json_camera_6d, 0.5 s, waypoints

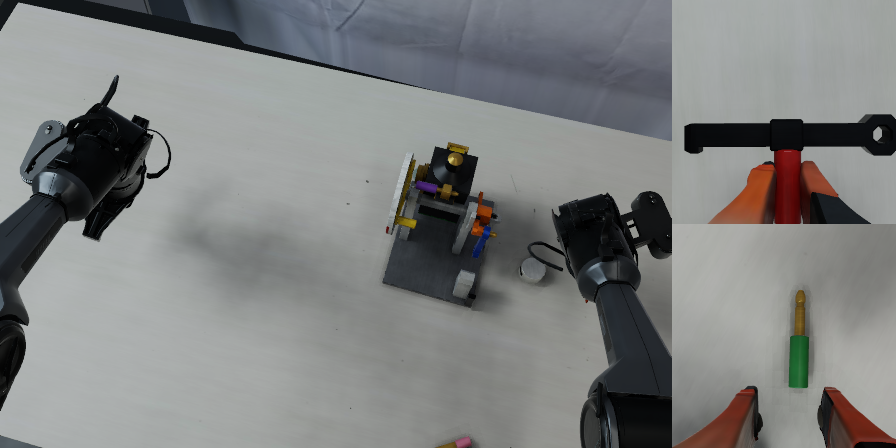R 356 67 884, 39 29 88, 20 90 -39, 34. L -293 -48 870, -28 15 95, 31 -92 24, 13. Camera 895, 0 -42 -91
{"right": {"position": [0.356, 0.067, 0.884], "rotation": [0.900, -0.328, -0.288, 0.204, 0.899, -0.386], "gripper": 0.034}, "left": {"position": [-0.293, -0.048, 0.870], "rotation": [-0.908, -0.364, -0.206, 0.314, -0.918, 0.241], "gripper": 0.013}}

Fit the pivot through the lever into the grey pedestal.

{"right": {"position": [0.361, 0.072, 0.886], "rotation": [0.896, -0.333, -0.294, 0.193, 0.888, -0.416], "gripper": 0.034}, "left": {"position": [-0.293, -0.047, 0.870], "rotation": [-0.908, -0.365, -0.206, 0.314, -0.918, 0.241], "gripper": 0.000}}
